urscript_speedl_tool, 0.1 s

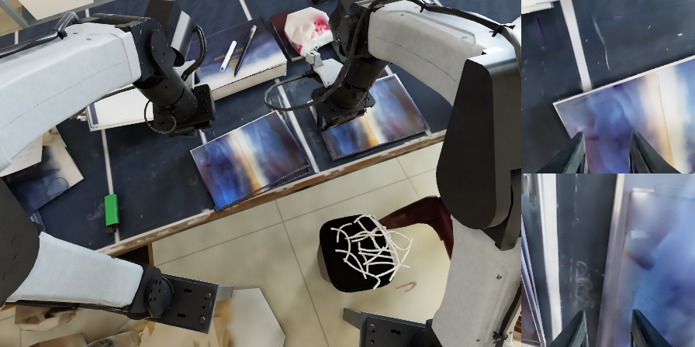R 91 526 311, -22 97 -4, 88 22 42, 29. L -161 481 286, 7 99 10, 98 -9 16, 29. Camera 562, -8 93 36, 100 9 0

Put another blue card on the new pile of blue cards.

speedl(in_tool([0.016, -0.118, 0.020, -0.07, -0.02, -0.05]), a=5) # right
rq_move(178) # right
speedl(in_tool([-0.116, -0.057, 0.018, -0.03, -0.06, -0.37]), a=5) # left
rq_move(178) # left
